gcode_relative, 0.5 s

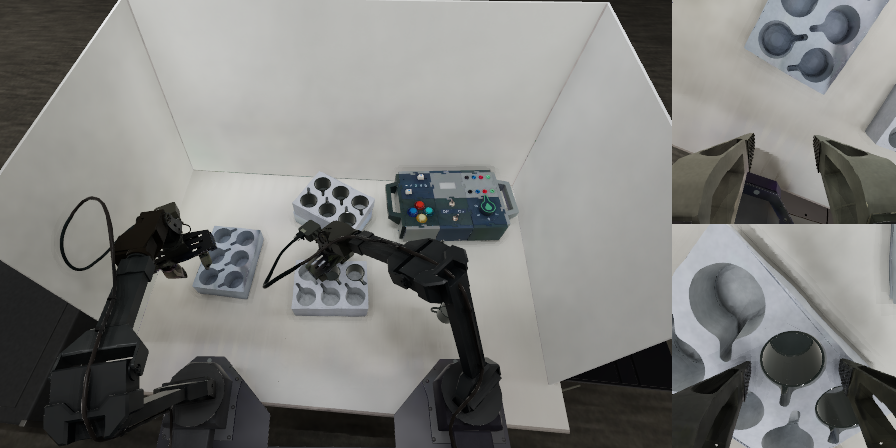R 336 6 74, 1 4 -100, 69 -72 -2, 67. L 263 323 242, 1 -1 -100, 39 -92 1, 46. Camera -104 -24 1030, 53 2 -85, 0 -100 -2

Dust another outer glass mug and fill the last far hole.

T1 G91 G1 X-34.8 Y-94.4 Z11.6 A-0.9 B0.0 C-0.6 S67.3
T2 G91 G1 X0.0 Y0.0 Z0.0 A0.0 B0.0 C0.0 S46.1
